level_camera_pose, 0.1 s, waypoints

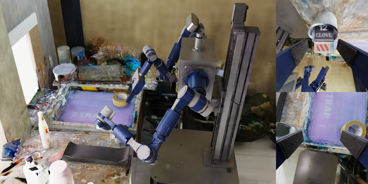R -60 1069 1515, -47 88 -2, -4 0 100, 86. L -103 1144 1286, 26 72 64, -95 7 31, 68. Camera 1367, 0 56 83, 100 0 0
R485767629453588498496500600086 L474786572526572564405507531068

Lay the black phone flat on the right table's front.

L473783569527572564405507532068
